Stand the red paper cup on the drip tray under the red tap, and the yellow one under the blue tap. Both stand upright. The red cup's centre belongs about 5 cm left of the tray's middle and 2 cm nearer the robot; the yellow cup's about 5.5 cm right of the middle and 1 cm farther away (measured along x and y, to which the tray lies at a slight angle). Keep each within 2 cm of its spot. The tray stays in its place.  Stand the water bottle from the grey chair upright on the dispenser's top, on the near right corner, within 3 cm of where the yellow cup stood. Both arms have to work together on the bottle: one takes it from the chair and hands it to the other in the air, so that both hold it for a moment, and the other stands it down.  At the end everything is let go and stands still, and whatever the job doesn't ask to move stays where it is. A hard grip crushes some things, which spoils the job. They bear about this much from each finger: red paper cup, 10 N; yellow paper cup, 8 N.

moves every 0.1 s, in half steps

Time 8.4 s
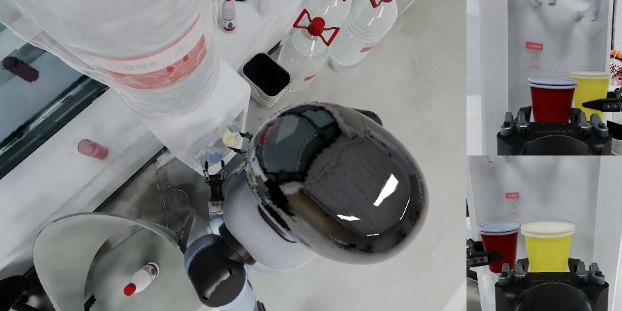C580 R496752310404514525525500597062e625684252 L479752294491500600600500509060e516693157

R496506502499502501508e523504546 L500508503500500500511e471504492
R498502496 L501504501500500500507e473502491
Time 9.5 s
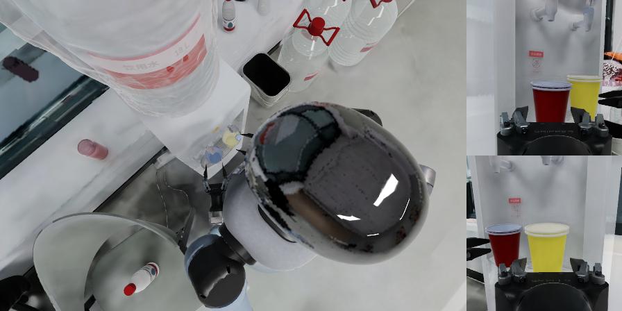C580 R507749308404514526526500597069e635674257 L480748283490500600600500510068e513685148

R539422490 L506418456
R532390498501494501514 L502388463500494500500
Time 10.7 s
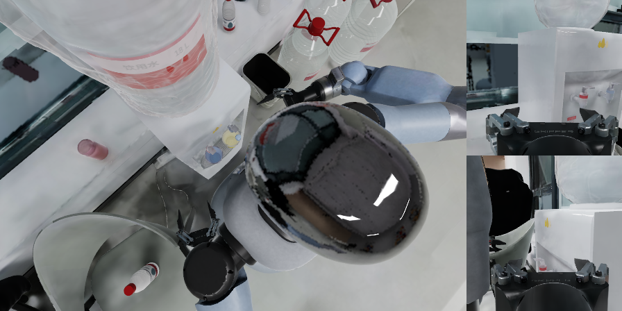C580 R522675311410510457457502590082e652625296 L467694241469517594595498532094e528608136

R478376491504460501500e496536543 L448502369484486499500
R466372484504462504500 L446500367486486500500
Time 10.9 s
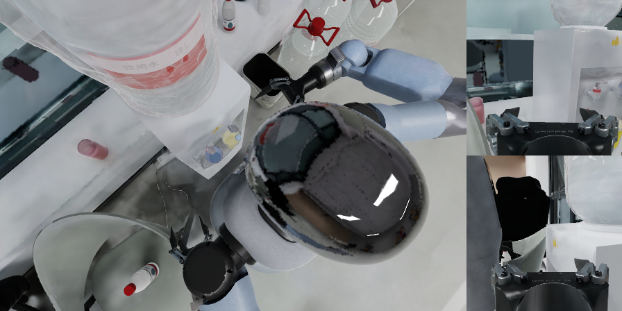C580 R519662310417509445445502584082e652628301 L461693228464520591593498537094e536604141

R458378477503466503500 L451500369487486499500e529478527
R460396476503470503500 L449506367489484498500e523490519
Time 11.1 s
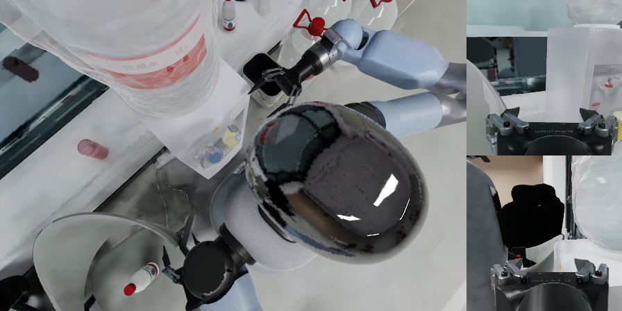C580 R515650308424508436436501576082e649630311 L456693215459523588591499542094e538602144

R465410478503474503500 L451512369487482496500
R474434489503482500500 L452526370487478496500
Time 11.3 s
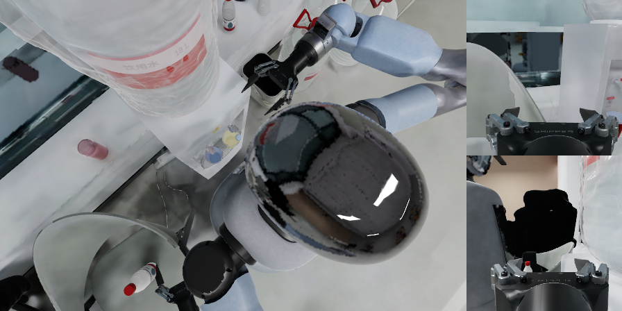C580 R511641306430508429429501571082e646632320 L450694201453527584587500549094e539602144

R481454494503488500500 L456538374490476496500e533546506
R491478497 L459552377493472496500e553580511
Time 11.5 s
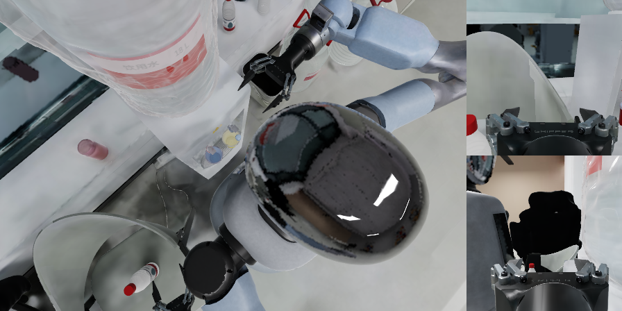C580 R510637305432509427427500568082e644632325 L446699189446531578582499557094e542606145

R497494500 L454558380496466499500
L456570390496470499500
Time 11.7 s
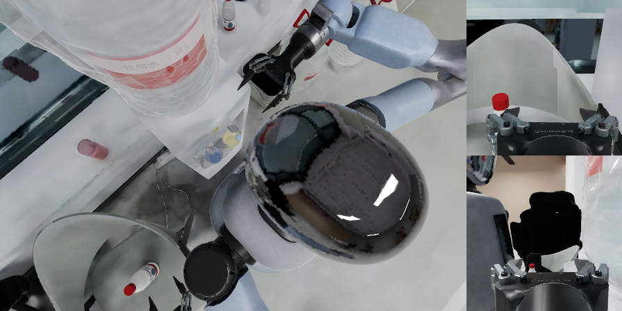C580 R510637305433509427426500568082e644632325 L442705177438532571575500566094e545614145

L457580397497472497500e511590491
L458582422497482497500e501596487
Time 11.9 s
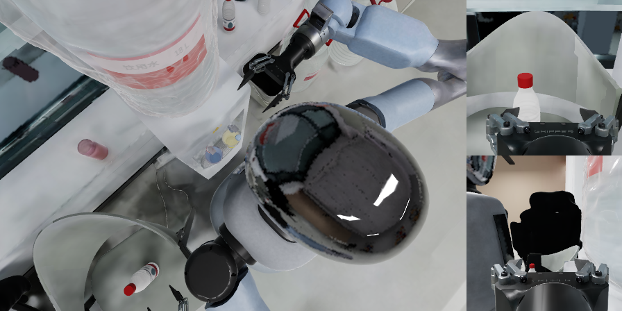C580 R510637305433509427426500568082e644632325 L438714167432534565569500572094e545622143

L456578442499490501500
L462560464
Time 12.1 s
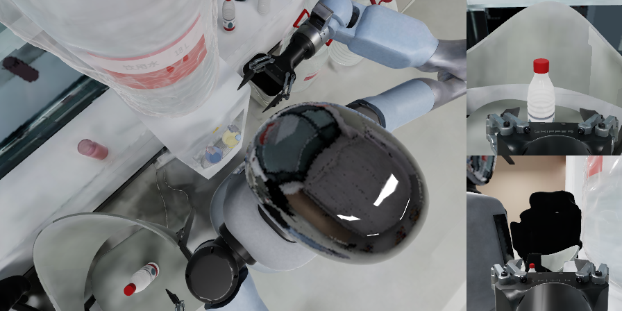C580 R510637305433509427426500568082e644632325 L433721162430534563567501574094e543630141

L474548478
L487524491
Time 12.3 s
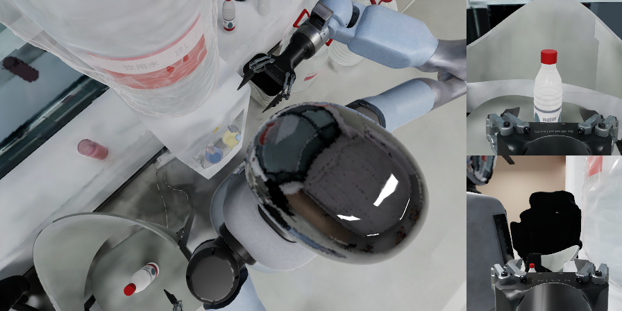C580 R510637305433509427426500568082e644632325 L431725161430534563567501574094e541634140

L497508497
hold
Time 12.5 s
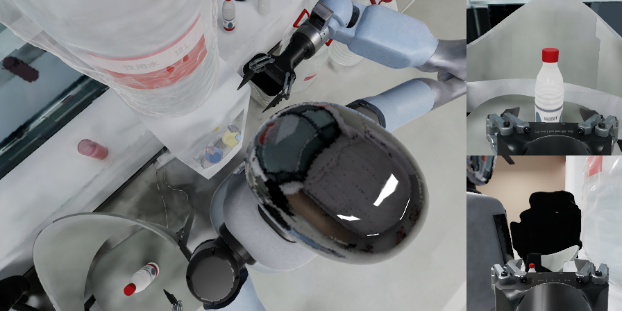C580 R510637305433509427426500568082e644632325 L431725160430534563567501574094e540635139

hold
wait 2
L486506515499500499488
